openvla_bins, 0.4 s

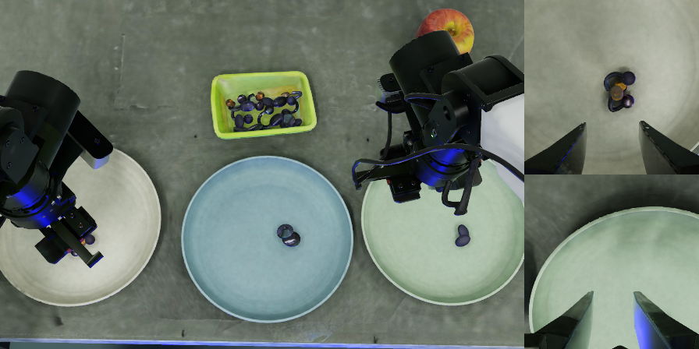R 176 12 849, -2 31 95, 97 -21 9, 25. L -225 58 821, -1 35 94, 70 67 -24, 33. Camera 866, 1 -34 -94

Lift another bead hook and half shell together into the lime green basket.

168 148 121 122 133 134 70 140 124 133 128 128 128 95
